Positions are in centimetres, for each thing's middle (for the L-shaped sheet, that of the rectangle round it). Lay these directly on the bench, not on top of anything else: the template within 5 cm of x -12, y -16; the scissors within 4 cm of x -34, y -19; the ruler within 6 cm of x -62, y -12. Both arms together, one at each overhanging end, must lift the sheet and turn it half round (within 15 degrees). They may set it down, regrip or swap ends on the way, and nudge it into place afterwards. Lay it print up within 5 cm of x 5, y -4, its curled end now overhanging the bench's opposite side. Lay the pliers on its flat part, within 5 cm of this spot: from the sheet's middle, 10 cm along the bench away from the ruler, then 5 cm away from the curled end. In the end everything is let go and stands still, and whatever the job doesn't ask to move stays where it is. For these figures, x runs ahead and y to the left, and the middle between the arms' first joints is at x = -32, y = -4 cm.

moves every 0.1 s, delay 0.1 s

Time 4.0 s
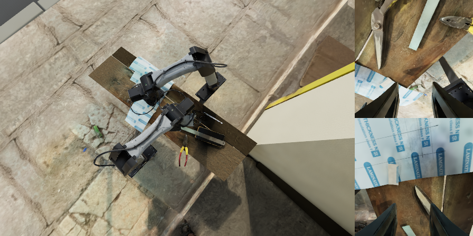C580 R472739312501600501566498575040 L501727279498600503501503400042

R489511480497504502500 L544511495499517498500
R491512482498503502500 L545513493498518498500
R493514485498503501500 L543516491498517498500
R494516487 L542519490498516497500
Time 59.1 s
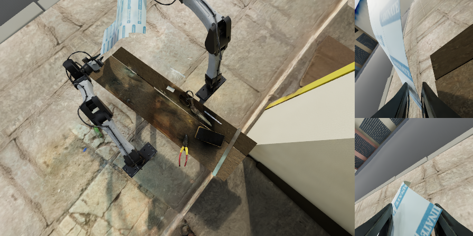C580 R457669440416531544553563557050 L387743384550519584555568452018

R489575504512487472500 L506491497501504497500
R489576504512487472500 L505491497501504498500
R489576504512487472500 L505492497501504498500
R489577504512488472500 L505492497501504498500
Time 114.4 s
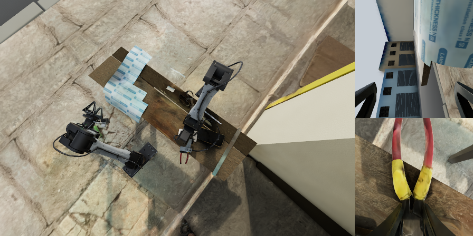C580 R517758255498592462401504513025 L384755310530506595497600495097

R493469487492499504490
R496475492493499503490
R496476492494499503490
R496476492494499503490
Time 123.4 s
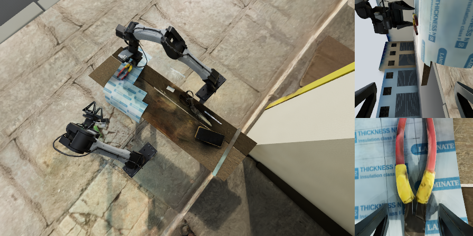C580 R429759379474588460418501557059 L384755310530506595497600495097

R502490503
R503482503
R501474505
R508465506502500502500
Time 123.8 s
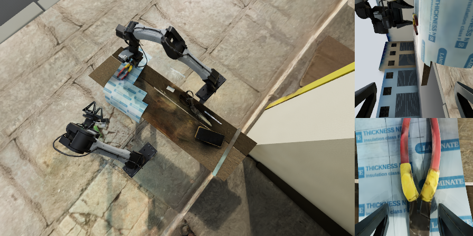C580 R431758378477588459418505558059 L384755310530506595497600495097

R514457508503500503500
R520448509503500504500
R522437508504500506500
R513444506505499507500
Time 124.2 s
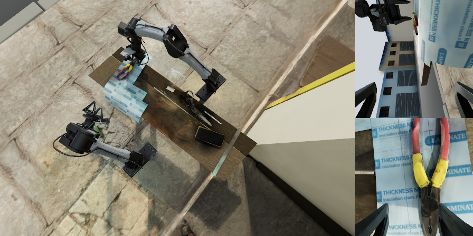C580 R437752380479588458420508559059 L384755310530506595497600495097

R505459503504499507500
R502474499503498504500
R503481498502498503500
R501480499503499503500
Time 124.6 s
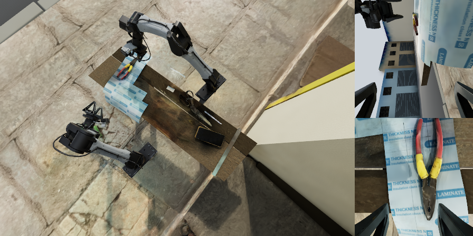C580 R438746381477588460419505559059 L384755310530506595497600495097

R501480499503499503500
R500480500503499504500
R500483500502499503500
R500491500
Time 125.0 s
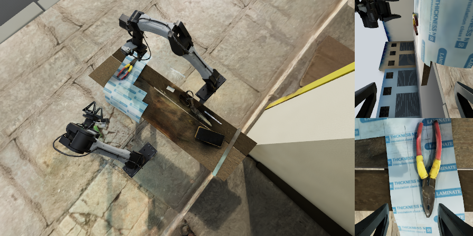C580 R438742381474588461419502558059 L384755310530506595497600495097

hold
R499502500
R499501501
R499501501
R499501501
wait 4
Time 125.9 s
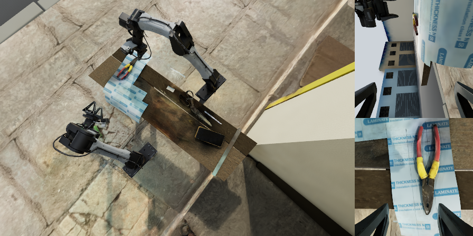C580 R439741381474588461419502558059 L384755310530506595497600495097

R499502500
R500503500
R500503500
R500503500
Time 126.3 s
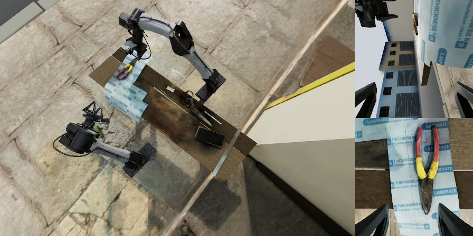C580 R438741381474588461419501558059 L384755310530506595497600495097

R500503500
R500503500
R500503500
R500502500
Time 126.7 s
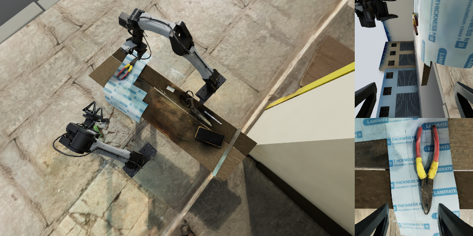C580 R438741381474588461419501558059 L384755310530506595497600495097

R500502500
R500502500
R500503500
R500503500
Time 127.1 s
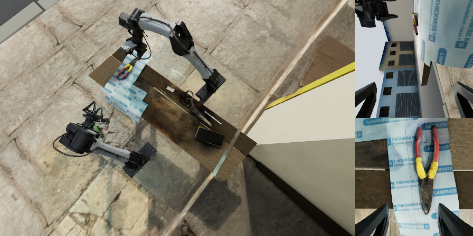C580 R438741381474588461419501558059 L384755310530506595497600495097

R500502500
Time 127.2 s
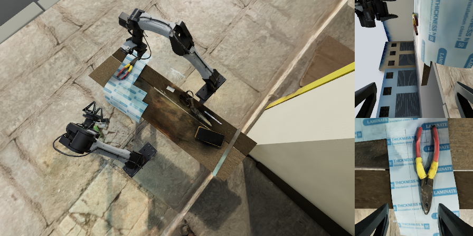C580 R438741381474588461419501558059 L384755310530506595497600495097

done
